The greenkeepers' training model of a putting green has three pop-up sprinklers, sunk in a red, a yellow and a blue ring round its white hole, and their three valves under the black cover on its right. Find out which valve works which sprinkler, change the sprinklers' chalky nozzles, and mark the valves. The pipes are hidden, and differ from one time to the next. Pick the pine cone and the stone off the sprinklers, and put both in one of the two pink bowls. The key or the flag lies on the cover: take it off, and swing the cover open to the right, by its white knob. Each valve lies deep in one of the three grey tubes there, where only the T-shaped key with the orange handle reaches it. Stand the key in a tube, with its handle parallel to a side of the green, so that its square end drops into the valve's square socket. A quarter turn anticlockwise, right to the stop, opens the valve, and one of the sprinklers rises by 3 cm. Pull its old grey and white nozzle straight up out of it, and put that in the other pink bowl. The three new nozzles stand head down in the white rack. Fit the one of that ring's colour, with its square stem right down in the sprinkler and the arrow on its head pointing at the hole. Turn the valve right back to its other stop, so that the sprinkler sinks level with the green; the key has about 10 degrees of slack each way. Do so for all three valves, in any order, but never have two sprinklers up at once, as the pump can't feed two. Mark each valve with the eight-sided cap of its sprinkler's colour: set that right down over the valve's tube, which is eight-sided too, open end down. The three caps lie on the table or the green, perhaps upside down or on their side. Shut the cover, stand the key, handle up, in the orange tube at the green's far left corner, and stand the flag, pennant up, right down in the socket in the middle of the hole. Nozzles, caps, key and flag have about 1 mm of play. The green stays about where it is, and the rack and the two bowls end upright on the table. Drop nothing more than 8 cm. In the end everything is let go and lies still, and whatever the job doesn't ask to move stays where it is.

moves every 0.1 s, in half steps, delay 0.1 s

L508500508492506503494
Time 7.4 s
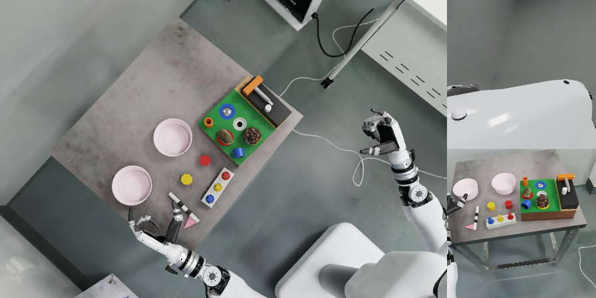C582 R595708294418443502518477596095e665738195 L451716241493469595403480486100e544745159

L517500517484510507494
L532500533469520514494
L547502547456528518500
L554496554446534523494
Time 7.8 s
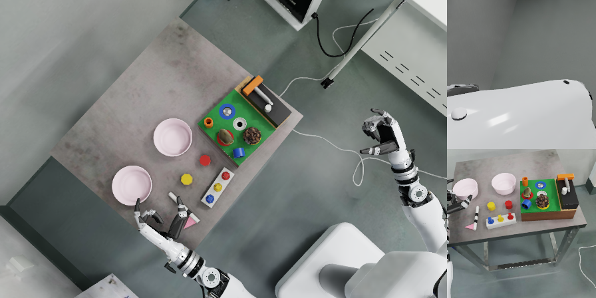C582 R595708294418443502518477596095e665738195 L456717247505486599404473501093e539743155

L559494562441538525495e402452467
L559490565441540528494
L561490567441540528500
L559486565442540530495
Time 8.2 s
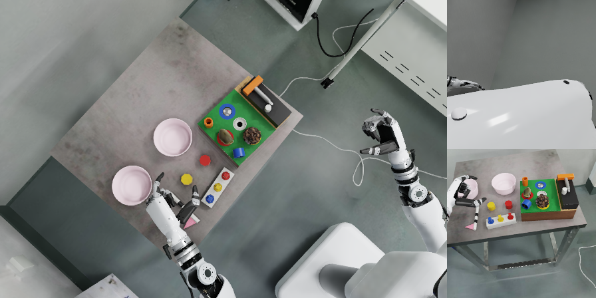C582 R595708294418443502518477596095e665738195 L469719260531532590415467541085e521733151

L559484568442540530500
L555486567441538528495
L558482569441540528500
L558480572443540528500
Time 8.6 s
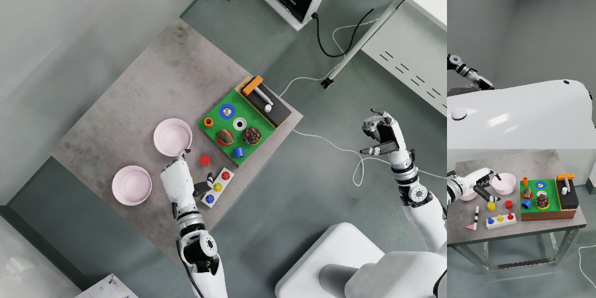C582 R595708294418443502518477596095e665738195 L483720273543573554438481576078e503713165

L562480576443540528500
L559480571449536525500
L554480565455534523500
L538486547466524517500
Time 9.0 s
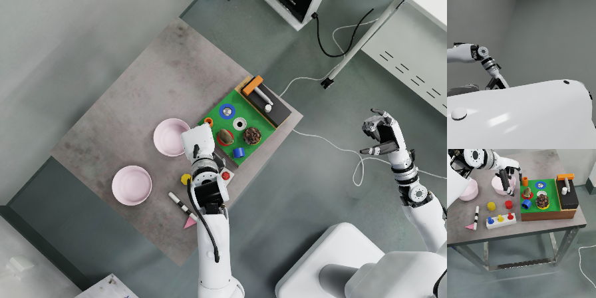C582 R595708294418443502518477596095e665738195 L494719286537593507463508593077e501691190

L530486533479514513500
L513494516490506504500
L507496507
hold
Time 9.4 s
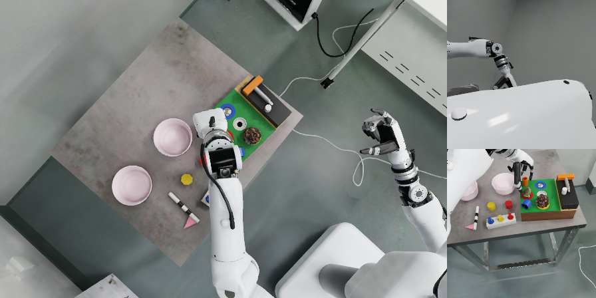C582 R595708294418443502518477596095e665738195 L499718291531595491471518594077e508681203

hold
hold
L501512501
L503524503
L504544501499500501500
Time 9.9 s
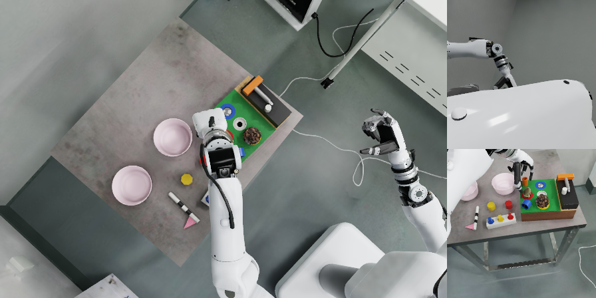C582 R595708294418443502518477596095e665738195 L499719292531595491471518594077e508681203

L507556501
L506546500
L504530499
L503514500501500501460
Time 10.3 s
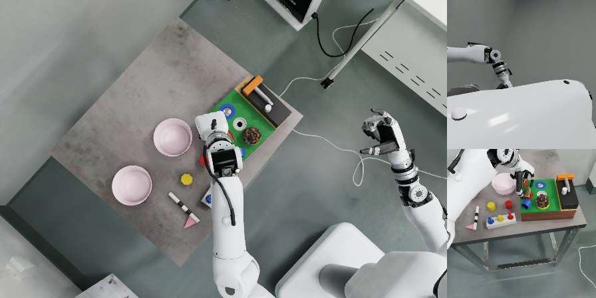C582 R595708294418443502518477596095e665738195 L500727292530595491471518594077e509686203

L503508500500500500460
L499506499500500500460
L496504499500500500460
L497504500500500500460
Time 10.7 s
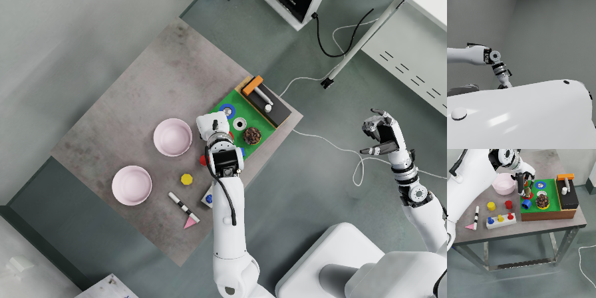C582 R595708294418443502518477596095e665738195 L501728292530595491471518594047e509687203

L497504500500500500460
L496504499
L496504499
L497504500
L497504500
L497496500
L496488499
L494470500499500507490
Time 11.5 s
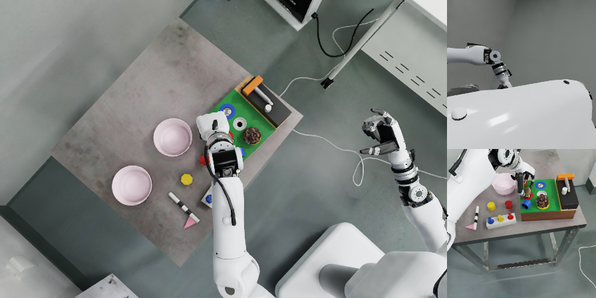C582 R595708294418443502518477596095e665738195 L500728292530595491471518594047e509686203

L492454500500502511490
L470454504503506523490
L446462503503506534490
L415482503501506538490
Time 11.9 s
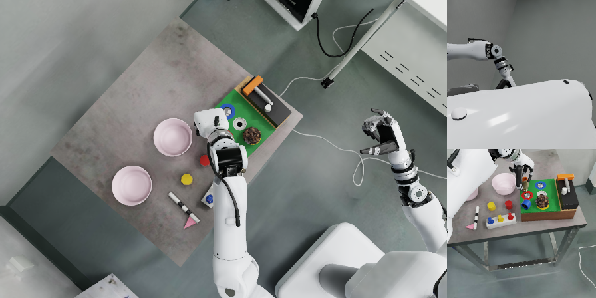C582 R595708294418443502518477596095e665738195 L496720292518598491472514595047e508682203

L394496504501508538490
L378516500500506537490
L377528501501506535490
L398536500500504528490
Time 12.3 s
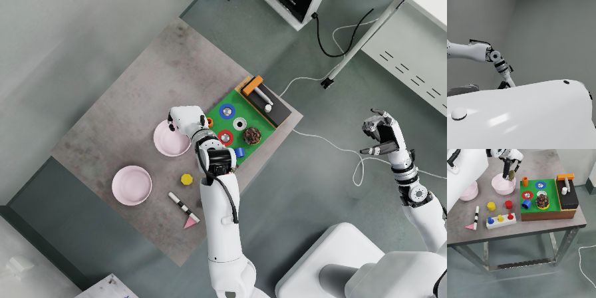C582 R595708294418443502518477596095e665738195 L474720294490599492475505597047e507679203

L419540498499504521490
L455534500499504513490
L477526497499500507490
L492512500
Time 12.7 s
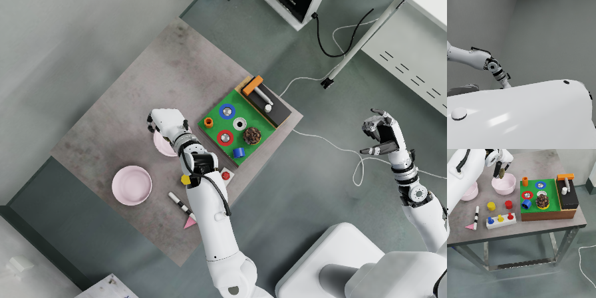C582 R595708294418443502518477596095e665738195 L459727294476597493477502597047e508680204

L497506500
hold
hold
hold
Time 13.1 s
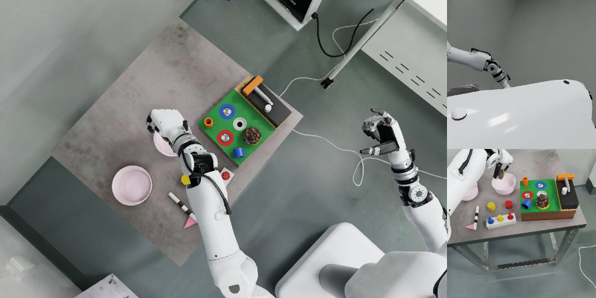C582 R595708294418443502518477596095e665738195 L459728294475597492477502597047e509681204

hold
L500512500
L500522500
L501542499
L500552497
L500544497
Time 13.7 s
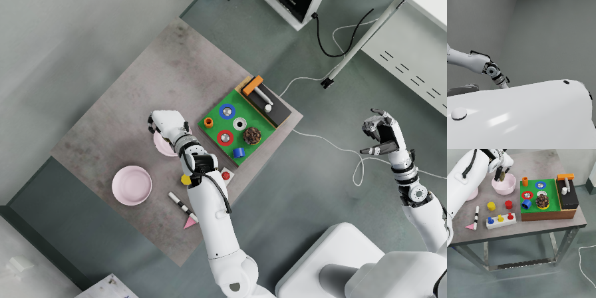C582 R595708294418443502518477596095e665738195 L459733294475596493477501597047e509683204

L500530497
L501514499500500500524
L501510499500500500524
L500504500500500500520
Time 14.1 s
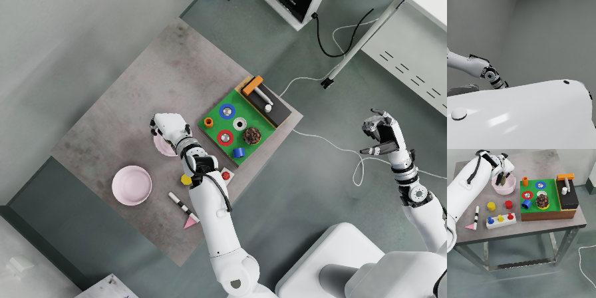C582 R595708294418443502518477596095e665738195 L459738294475596493477501597053e510686204

L499504499500500500505
hold
hold
hold
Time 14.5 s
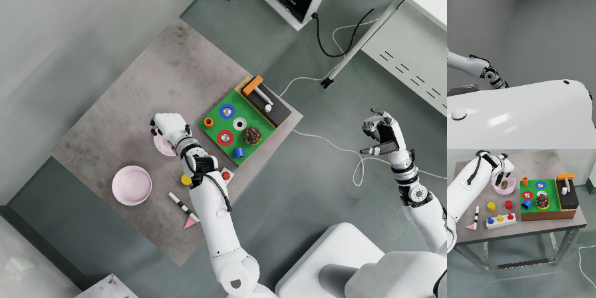C582 R595708294418443502518477596095e665738195 L459738294475596493477501597060e510686204

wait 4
L500488500
L500478500
L517454500501502493500
L534436500501502487500
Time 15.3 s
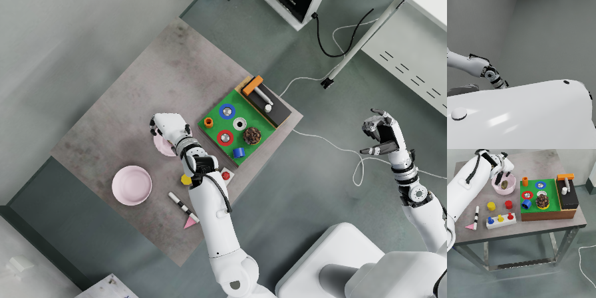C582 R595708294418443502518477596095e665738195 L460736294476597492477502597060e509685204

L561422502504504476506
L586420502507508467506
L605426500509508460507
L615436499509508455506
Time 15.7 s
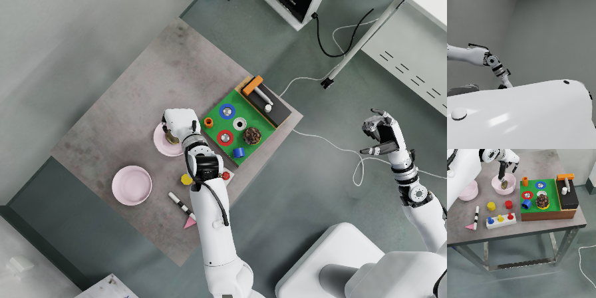C582 R595708294418443502518477596095e665738195 L475722294496600495481504598064e506681200

L623456499509510452507
L627476497510510451506
L620502496507508453505
L609518496506508458500
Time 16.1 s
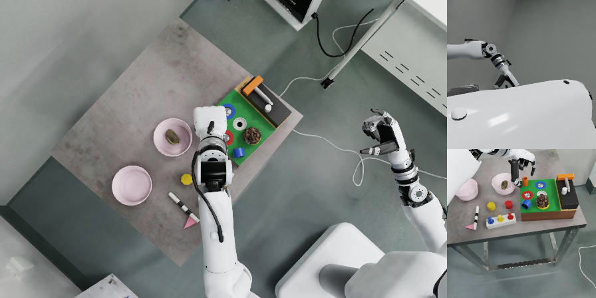C582 R595708294418443502518477596095e665738195 L501714293531595501489502599069e505684198

L581522496504506467500
L554518497501504479500
L525508500501502490500
L511502500
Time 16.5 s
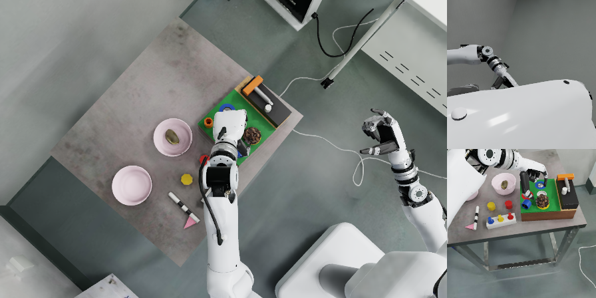C582 R595708294418443502518477596095e665738195 L516718293549587502493502600069e505692196

hold
hold
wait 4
L503510500
L506522500
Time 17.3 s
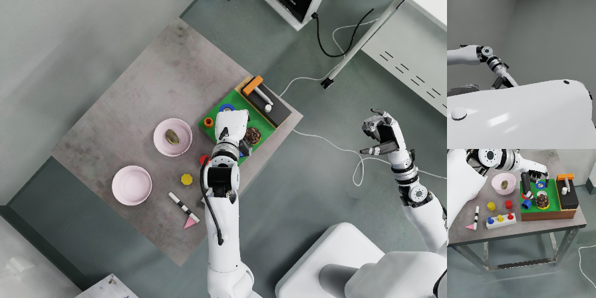C582 R595708294418443502518477596095e665738195 L517718293550587502493501600069e506693196

L511542500
L514554500
L513544499
L510528499
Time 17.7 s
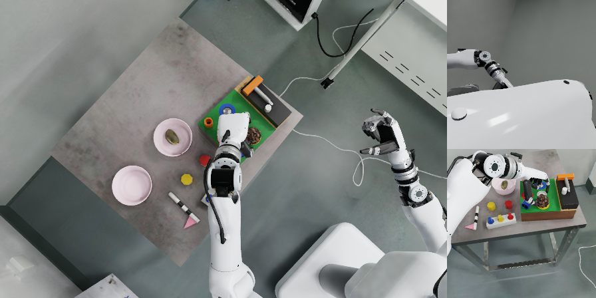C582 R595708294418443502518477596095e665738195 L518726293550587503493501600069e506697195

L507514501500502500460
L506508500500502500460
L503504500500502500460
L503502500500500500460
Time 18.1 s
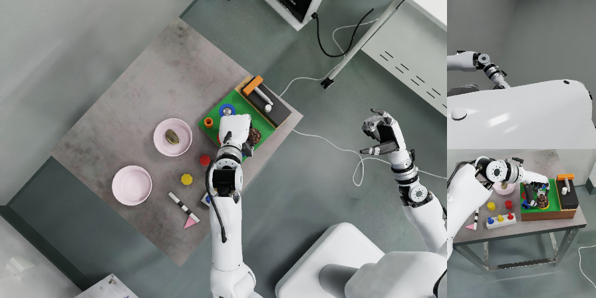C582 R595708294418443502518477596095e665738195 L519728293550587502494501600046e507699195

L501502501500500500460
L501502501500500500460
hold
L500494500
L500486500
L493468501500500503490
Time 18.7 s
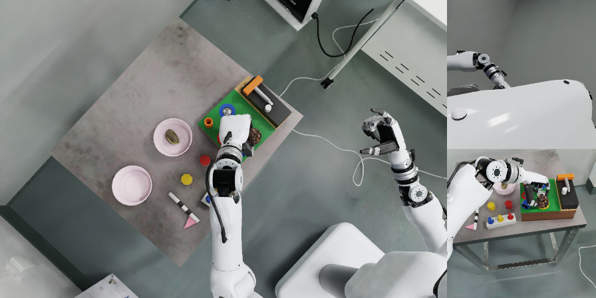C582 R595708294418443502518477596095e665738195 L519728293550587502493501600046e507699195

L486456503500500506490
L458448506503496514490
L434446504503492520490
L408456504504490527490
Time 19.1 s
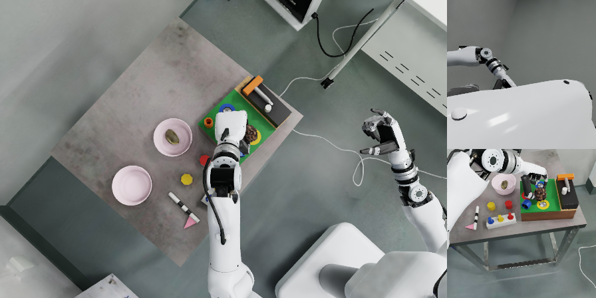C582 R595708294418443502518477596095e665738195 L514719293544590504491500600046e505694196

L391468507507490533490
L381490505506488534490
L380506504504486535490
L387530505504488533490
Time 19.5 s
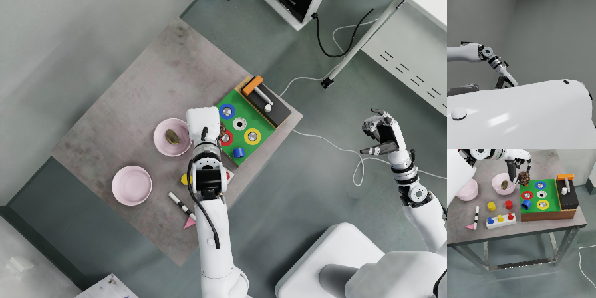C582 R595708294418443502518477596095e665738195 L491715295522597511484492598046e503687195

L393544505506490531490
L415554500501490524490
L436556498499492518490
L463542500500496511490
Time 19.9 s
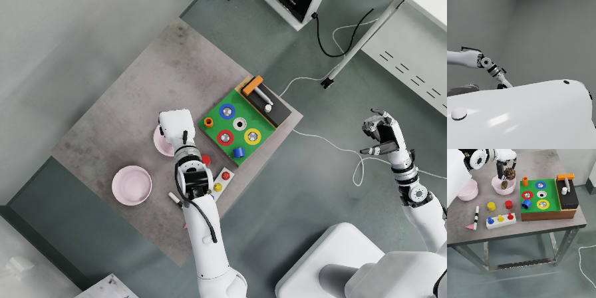C582 R595708294418443502518477596095e665738195 L470723296500599515479485597046e502688194

L486528500
L496514501
L500506500
hold
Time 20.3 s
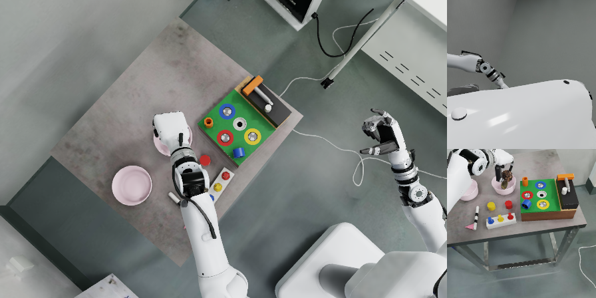C582 R595708294418443502518477596095e665738195 L466727296497599516478484596046e503690194

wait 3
L501516501
L501528501
L503534500
L501530499499500501490
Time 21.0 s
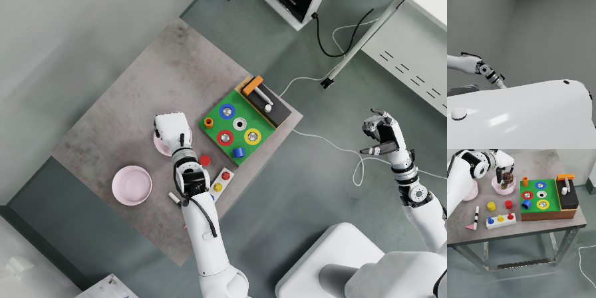C582 R595708294418443502518477596095e665738195 L466731296497599516478484596046e503691194

L500518500499500501528
L500508500500498500528
L499502501500498500521
L500502500500500500506
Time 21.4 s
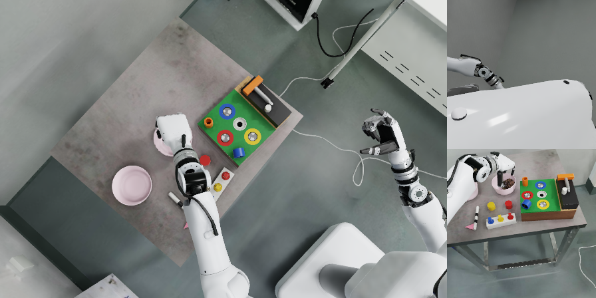C582 R595708294418443502518477596095e665738195 L466734296496599515478484596062e504693194

hold
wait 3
L500490500
L500482500
L514464506501506504500
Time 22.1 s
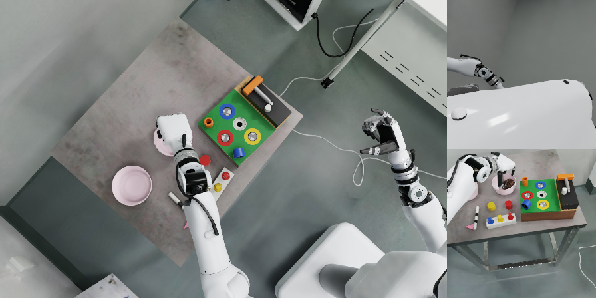C582 R595708294418443502518477596095e665738195 L467733296496599515478485596064e504692194

L530452513500514508500
L558446524501526516493
L578446533500534523493
L600452538500542528488
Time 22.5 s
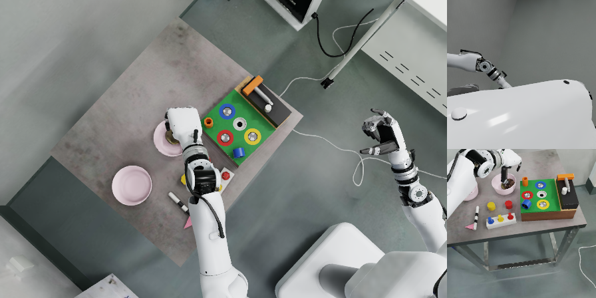C582 R595708294418443502518477596095e665738195 L475724299490598516493483598064e503690194

L610454543501546530490
L619464545501550530488
L617468547500550531491
L620476547500550531491
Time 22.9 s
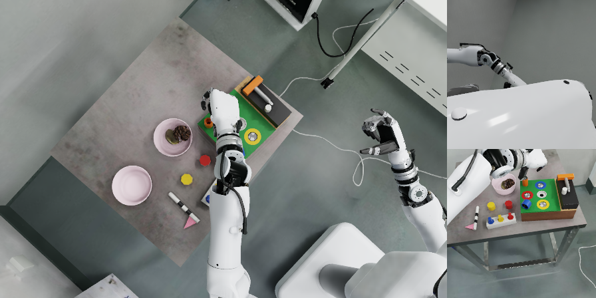C582 R595708294418443502518477596095e665738195 L498717308475594522530486594046e505687198

L622478548500550531494
L612488544500544528500
L599492540500540525500
L569498527499528518500
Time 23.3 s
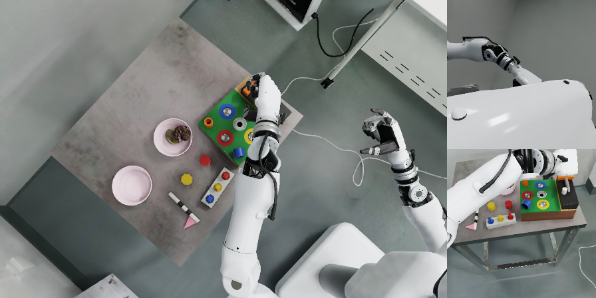C582 R595708294418443502518477596095e665738195 L522714317464588532562497578038e511682206

L547496518500518511500
L521498510501508507500e506476508
L507498504e500480503
L496494501
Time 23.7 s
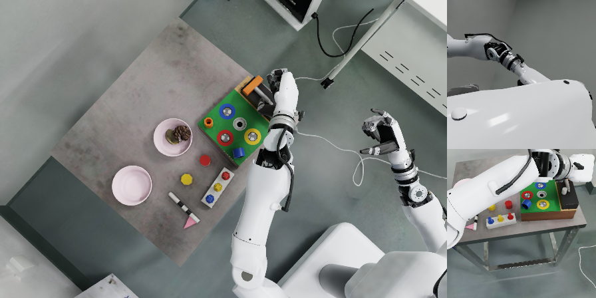C582 R595708294418443502518477596095e665738195 L531714320462585536571502570038e514679210

L497496500
L499496501
hold
hold
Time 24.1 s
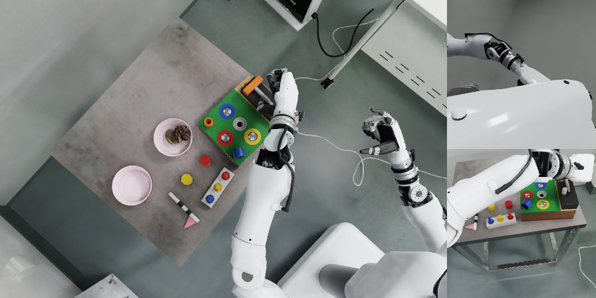C582 R595708294418443502518477596095e665738195 L531714320461585537571502570038e514678210

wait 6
L499508501
L496516504
L493532507
L490542507
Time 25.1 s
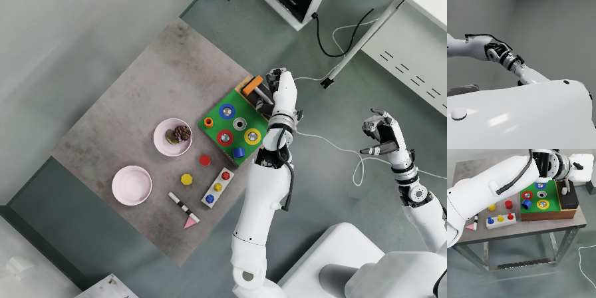C582 R595708294418443502518477596095e665738195 L530715321461584537571502570038e514678210

L493540504e503502503
L496532504e503496503
L494516503
L496510501
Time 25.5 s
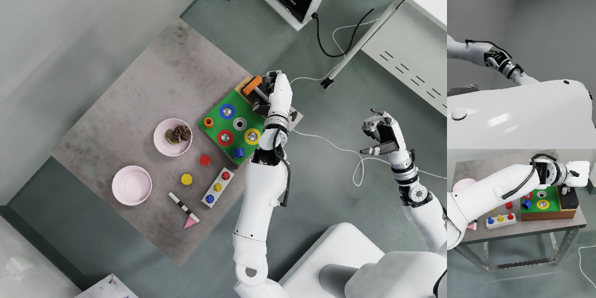C582 R595708294418443502518477596095e665738195 L529722322461585537571502570038e515679211

L499510501500500500485
L500514500499500499485
L501512499499502499490
L501506499500500500495
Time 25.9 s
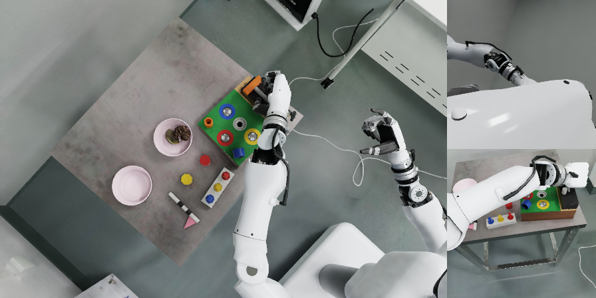C582 R595708294418443502518477596095e665738195 L528724323462585537571501570022e515680211

L500504497500500500482
L500504497500500500484
L499504499500500500492
L499504499500500500492
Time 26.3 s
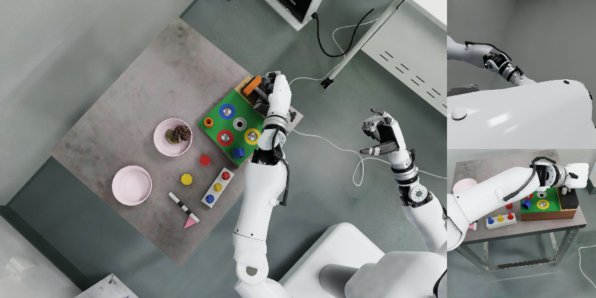C582 R595708294418443502518477596095e665738195 L528724323462585537571501570011e515680211

L499504499500500500492
Le500492500
Le500492500
L500504497
L500502497
hold
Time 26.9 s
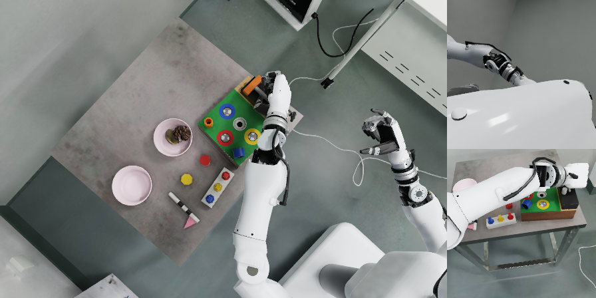C582 R595708294418443502518477596095e666738196 L528724323462585537571501570011e515679211

L499504499
L499504499
L499502499
L500502497
L500504497
L500504497
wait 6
R490498501503498492500 L499492499
R479498504509496483500 L499484499
R456492507517494466484e549506564 L499470501
R439488510523492452484e559506591 L500458503
R428482510531486441479 L489458489503496497492
